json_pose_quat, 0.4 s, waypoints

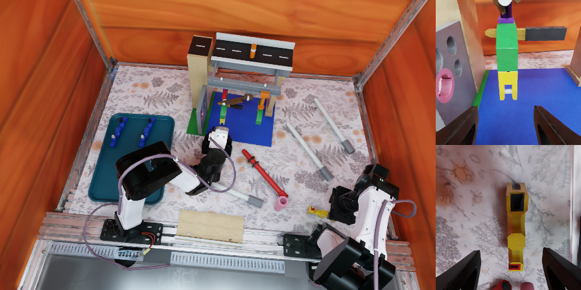R 115 -352 70, 5 12 -99, -97 24 -2, 53. L 358 36 119, 99 -9 -11, -9 -100 -3, 48. Camera -135 19 940, 47 2 -88, 8 -100 2
{"right": {"position": [0.115, -0.352, 0.070], "rotation": [0.054, -0.615, 0.786, 0.032], "gripper": 0.053}, "left": {"position": [0.358, 0.036, 0.119], "rotation": [0.019, 0.744, -0.043, 0.667], "gripper": 0.048}}

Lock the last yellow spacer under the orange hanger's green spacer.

{"right": {"position": [0.113, -0.350, 0.070], "rotation": [0.050, -0.616, 0.785, 0.040], "gripper": 0.054}, "left": {"position": [0.359, 0.036, 0.118], "rotation": [0.019, 0.744, -0.043, 0.666]}}
